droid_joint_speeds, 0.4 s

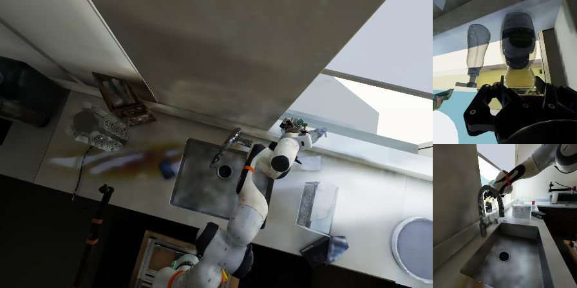R joints -25 44 4 -75 -6 172 1, 860 -327 276, 75 -26 -61, 33 95 0, 71. Camera 449 -28 1356, 19 5 -98, 27 -96 0

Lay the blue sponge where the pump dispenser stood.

[0.02, 0.00, -0.02, -0.01, 0.05, 0.03, -0.04, 0.09]
